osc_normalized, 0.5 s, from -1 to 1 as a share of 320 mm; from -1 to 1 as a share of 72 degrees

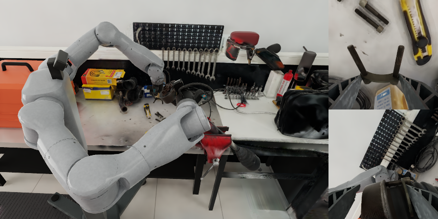R 493 -95 388, 25 96 -9, 41 -19 -89, 66. L 513 313 85, 13 22 -97, -87 50 -1, 52. Camera 210 -761 808, 24 77 -59, 95 -30 0

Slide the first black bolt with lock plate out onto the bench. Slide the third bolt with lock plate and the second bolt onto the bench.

[0.021, -0.005, -0.018, 0.030, 0.096, -0.011, -0.21, 0.000, 0.001, -0.066, 0.000, 0.000, 0.000, -0.14]
